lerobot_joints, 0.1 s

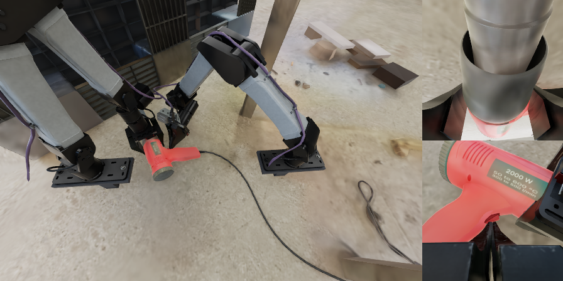R joints 53 149 91 -43 -71 -98, 123 104 35, -79 52 -32, 56 83 -4, 0. L joints -29 103 26 -12 9 -55, 127 177 26, -6 -14 -99, 43 -90 9, 70. Camera -189 -9 572, 52 -8 -85, -8 -100 4
{"right_j1.pos": 53.0, "right_j2.pos": 148.8, "right_j3.pos": 91.4, "right_j4.pos": -42.5, "right_j5.pos": -71.2, "right_j6.pos": -97.7, "right_grip.pos": 0, "left_j1.pos": -29.5, "left_j2.pos": 102.9, "left_j3.pos": 26.1, "left_j4.pos": -12.5, "left_j5.pos": 8.5, "left_j6.pos": -55.0, "left_grip.pos": 80}

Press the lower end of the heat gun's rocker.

{"right_j1.pos": 51.4, "right_j2.pos": 145.5, "right_j3.pos": 88.8, "right_j4.pos": -41.4, "right_j5.pos": -69.1, "right_j6.pos": -95.5, "right_grip.pos": 0, "left_j1.pos": -29.4, "left_j2.pos": 102.6, "left_j3.pos": 26.6, "left_j4.pos": -12.4, "left_j5.pos": 7.9, "left_j6.pos": -54.7, "left_grip.pos": 34}
